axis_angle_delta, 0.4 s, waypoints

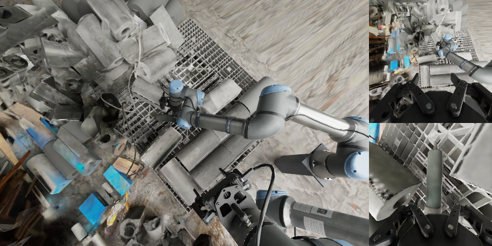R 733 188 48, -21 23 -95, 72 -62 -31, 77. L 375 303 676, 50 0 -87, -1 -100 -1, 88. Camera 458 331 1204, 17 -14 -97, -61 -79 1

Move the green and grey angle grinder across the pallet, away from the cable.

right position: -0.5 0.6 -2.2; rotation: -0.01 0.01 -1.00 0.6; gripper: 7.8
